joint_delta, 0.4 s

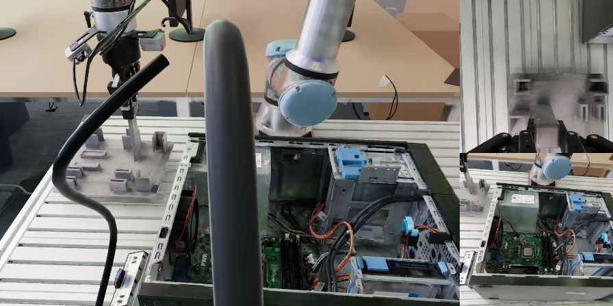R joints 8 -100 126 -116 -90 11, 182 -353 163, 0 0 -100, 100 -5 0, 31. Camera 916 -118 567, -82 -2 -57, -3 100 0

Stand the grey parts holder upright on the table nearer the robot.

R447460540501500442469
